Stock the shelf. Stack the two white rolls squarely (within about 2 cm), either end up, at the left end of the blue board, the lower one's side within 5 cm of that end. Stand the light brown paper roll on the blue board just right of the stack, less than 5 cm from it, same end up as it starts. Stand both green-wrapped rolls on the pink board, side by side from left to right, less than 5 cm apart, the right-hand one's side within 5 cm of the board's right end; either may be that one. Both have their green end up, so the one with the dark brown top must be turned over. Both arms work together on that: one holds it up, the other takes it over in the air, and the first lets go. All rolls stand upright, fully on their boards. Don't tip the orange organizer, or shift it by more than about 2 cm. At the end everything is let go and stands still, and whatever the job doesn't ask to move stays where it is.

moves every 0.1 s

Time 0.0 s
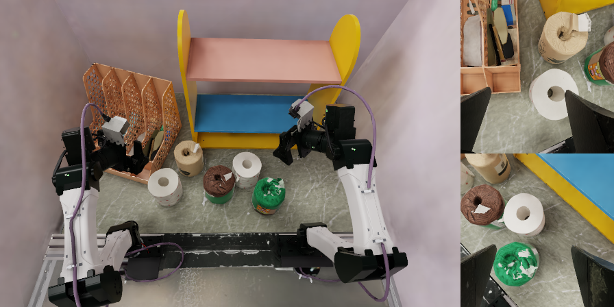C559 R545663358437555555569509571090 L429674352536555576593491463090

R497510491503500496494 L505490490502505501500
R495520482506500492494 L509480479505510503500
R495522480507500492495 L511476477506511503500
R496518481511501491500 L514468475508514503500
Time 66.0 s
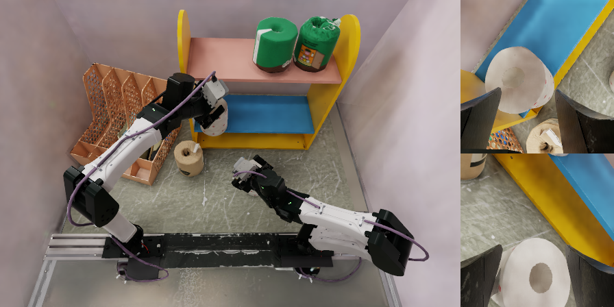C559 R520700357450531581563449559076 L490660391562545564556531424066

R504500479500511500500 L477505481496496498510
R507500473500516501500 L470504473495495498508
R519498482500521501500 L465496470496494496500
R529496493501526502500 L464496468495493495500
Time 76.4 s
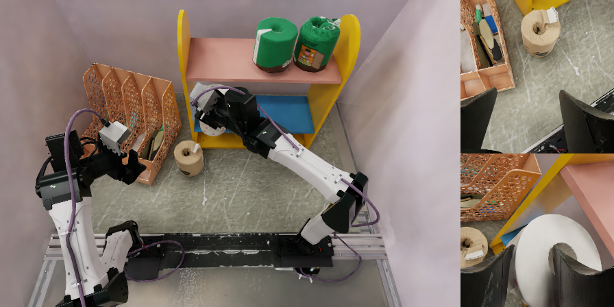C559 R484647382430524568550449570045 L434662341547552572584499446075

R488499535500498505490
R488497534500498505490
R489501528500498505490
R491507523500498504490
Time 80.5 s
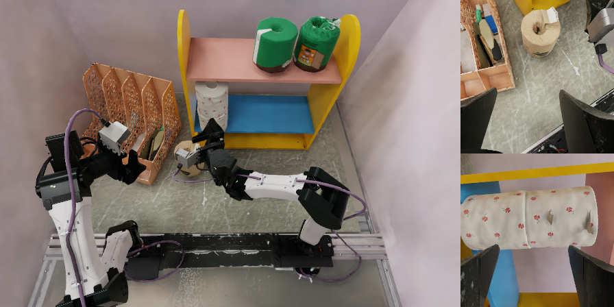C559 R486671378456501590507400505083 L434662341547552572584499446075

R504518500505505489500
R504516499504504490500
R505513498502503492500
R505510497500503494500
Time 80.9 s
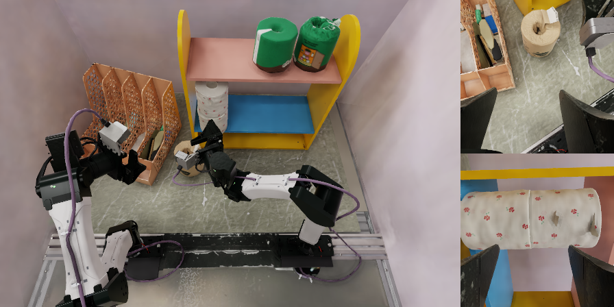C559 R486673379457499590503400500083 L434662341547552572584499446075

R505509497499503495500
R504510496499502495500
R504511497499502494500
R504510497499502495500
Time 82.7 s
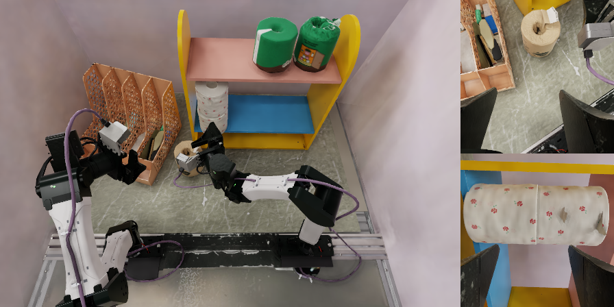C559 R488677379459502591497400501083 L434662341547552572584499446075

R497497528
R494493528
R492489526501498503500
R492489524501498503500
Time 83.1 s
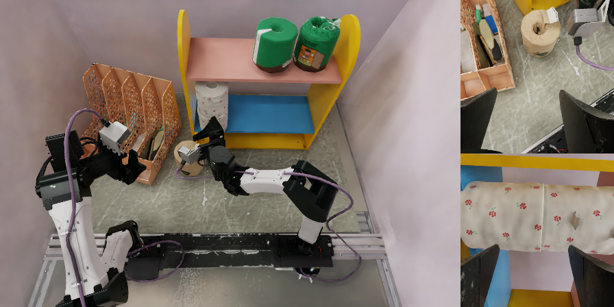C559 R488678386461503592496400502083 L434662341547552572584499446075

R493491525501498503500
R493492525501498502500
R493492526501498502500
R493492525501497502500
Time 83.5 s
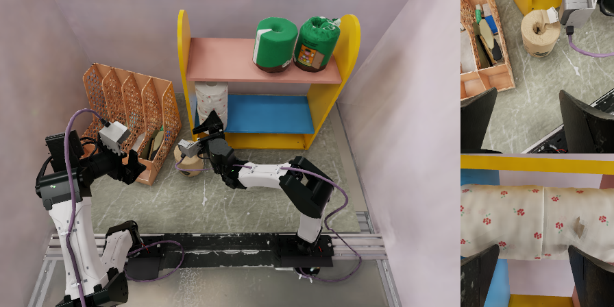C559 R488677393461503592497400502083 L434662341547552572584499446075

R494493526501498502500
R495494527
R494494527
R495494527
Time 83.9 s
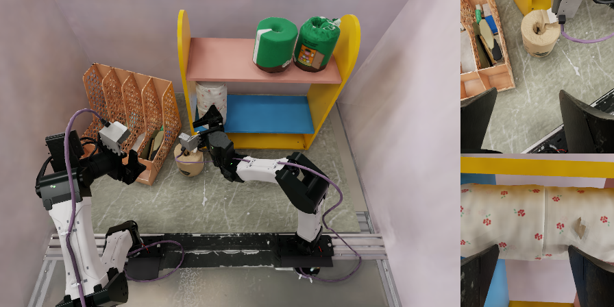C559 R487677399461503592497400502083 L434662341547552572584499446075

R495494527
R496494520
R496493514
R498493494
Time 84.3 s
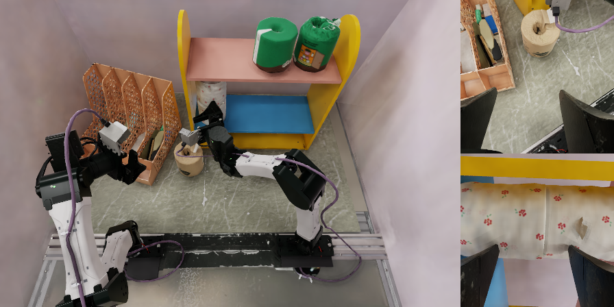C559 R487678403461503592497400502083 L434662341547552572584499446075

R500493479
R503492464
R506488454502498503500
R506476459504499506500
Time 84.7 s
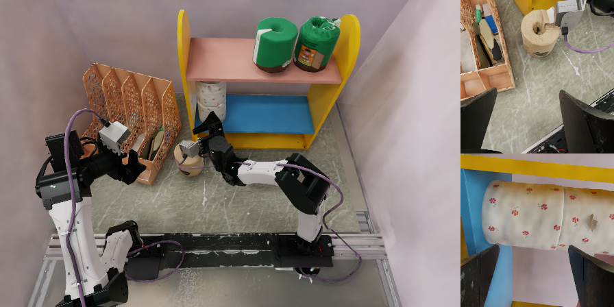C559 R487683393458509590491401505083 L434662341547552572584499446075

R508471464499502513491
R509473467494504518491
R509481465487505521493
R509489463483505522500
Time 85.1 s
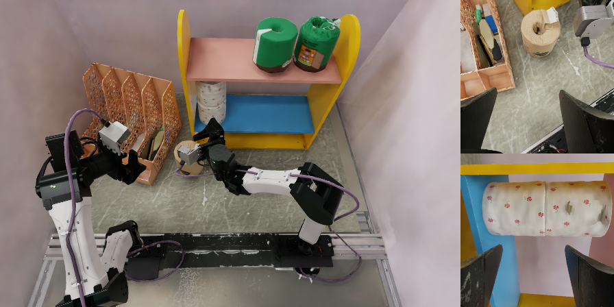C559 R487677382457508590504401511075 L434662341547552572584499446075

R505498464480504522500
R503505468478504521500
R500509473477505521500
R496508477477505521500
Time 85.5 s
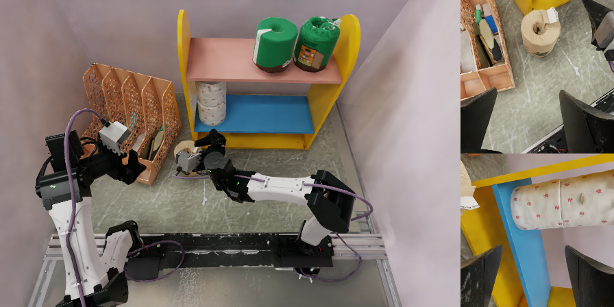C559 R486680371456519587519407530075 L434662341547552572584499446075

R490504482478505523500
R485500484479505525500
R480502489479505525500
R475506492479504525500
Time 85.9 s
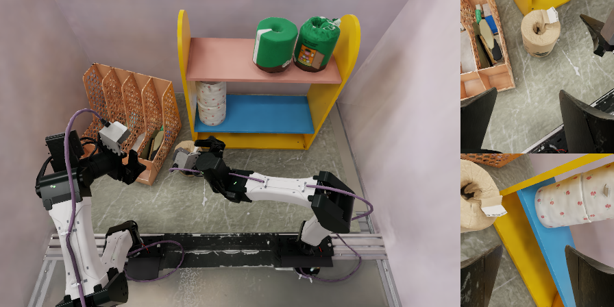C559 R483683367455528585537419546075 L434662341547552572584499446075

R469513496478503524500
R464521499477501523500
R463522500478501521500
R465517500481500520500
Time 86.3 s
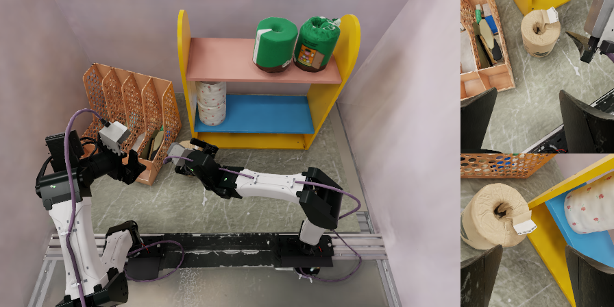C559 R474690365451536579550437560075 L434662341547552572584499446075

R470510502484501518500
R479503503488501515500
R482499505490501513500
R483498505492501512500
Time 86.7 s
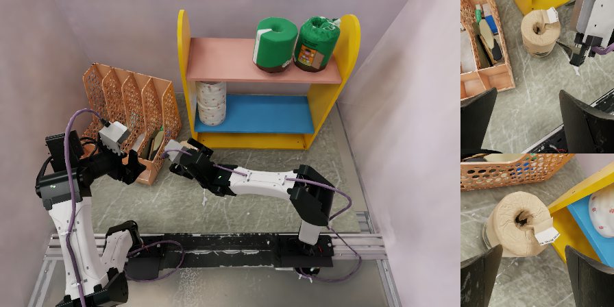C559 R469694365448541575556450566075 L434662341547552572584499446075

R483497506493501511500
R484498506493500510500
R485497506494500509500
R485496506494501509500
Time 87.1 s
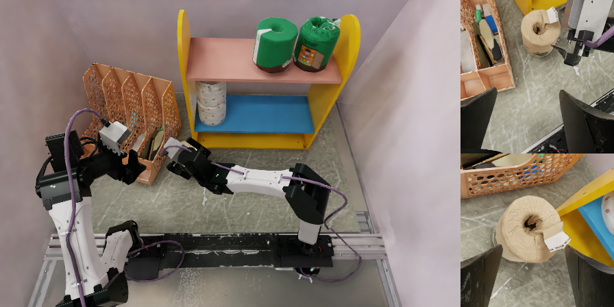C559 R466696365446542573559457569075 L434662341547552572584499446075

R485496506495501509500
R487495506496501508500
R490494505497500507500
R492491506498500506500
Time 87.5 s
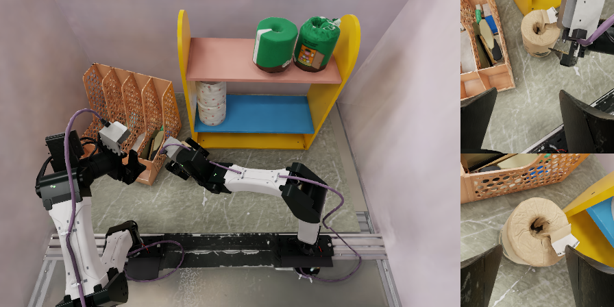C559 R464698365445544571560462570075 L434662341547552572584499446075

R493489506499501506500
R493489507500501505500
R493489507500501505500
R494490506500501504500
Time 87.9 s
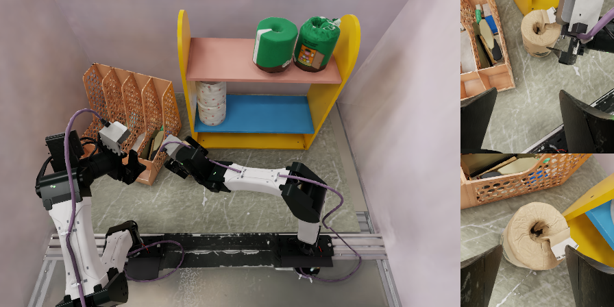C559 R463696366444542571562464570075 L434662341547552572584499446075

R497494504
R498498501
hold
hold
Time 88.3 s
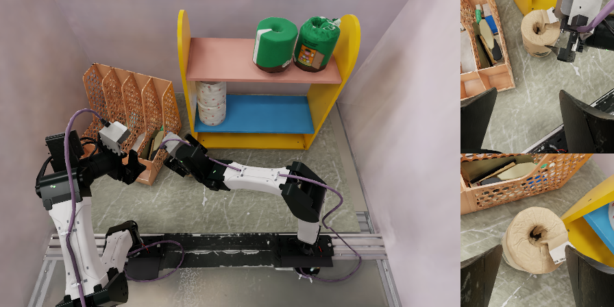C559 R462695366444542572563465570075 L434662341547552572584499446075

hold
hold
hold
R493508503
R486517507
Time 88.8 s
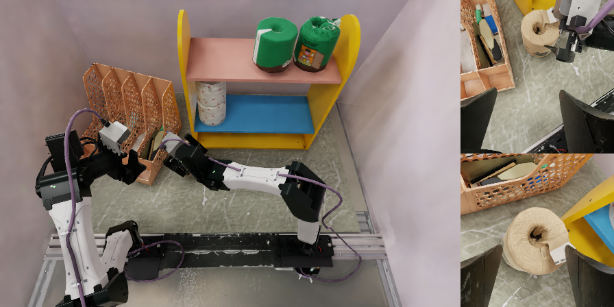C559 R461696367444542571563465570075 L434662341547552572584499446075

R483526509
R483529509
R488524507
R491516506502499504500
